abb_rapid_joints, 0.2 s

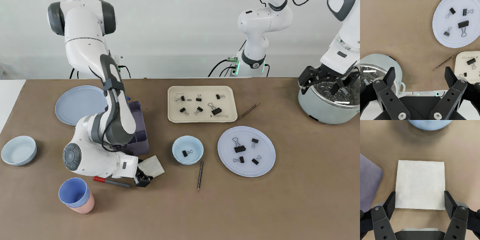R joints 19 44 -10 -78 40 106 -125, 646 -133 9, -26 47 -85, 87 50 1, 77. L joints 5 -3 -8 -99 1 93 5, 529 424 307, -6 3 -100, -7 -100 -3, 88. Camera 1041 -33 886, -58 3 -81, 3 100 2
T_ROB_R: MoveAbsJ [19.1,44.1,-9.8,-78.1,39.9,106.4,-124.6], vmax, fine, tool0;
T_ROB_R: g_MoveTo 77.3;
T_ROB_L: MoveAbsJ [4.9,-2.9,-7.8,-98.8,1.3,92.6,4.6], vmax, fine, tool0;
T_ROB_L: g_MoveTo 87.6;

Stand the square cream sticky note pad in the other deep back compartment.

T_ROB_R: MoveAbsJ [18.8,44.5,-9.4,-77.5,39.7,106.0,-124.2], vmax, fine, tool0;
T_ROB_R: g_MoveTo 37.7;
